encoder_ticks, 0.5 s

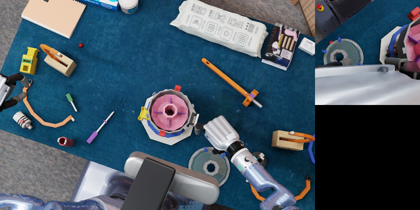R joints 54 -52 2 -103 -104 41 28, 342 -138 181, -39 30 -87, 60 80 1, 59, tips -23 68 137, -29 143 136, -29 84 76, -47 87 73, -63 88 64. L joints 6 -36 -7 -108 97 86 -22, 287 420 310, 33 -65 -69, 91 3 40, 15, tips 32 90 131, 37 125 129, 36 85 76, 53 87 71, 71 91 66. Camera 214 -22 1363, 16 6 -99, 35 -94 0
2665,1460,2070,872,861,2518,2368,59,-23,68,137,-29,143,136,-29,84,76,-47,87,73,-63,88,64,2116,1643,1969,824,3154,3032,1801,15,32,90,131,37,125,129,36,85,76,53,87,71,71,91,66

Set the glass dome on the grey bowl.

2474,1341,2002,979,794,2642,2275,66,-23,68,137,-29,143,136,-29,84,76,-47,87,73,-63,88,64,2116,1643,1969,824,3154,3032,1801,20,32,90,131,37,124,129,36,85,76,53,87,71,71,91,66
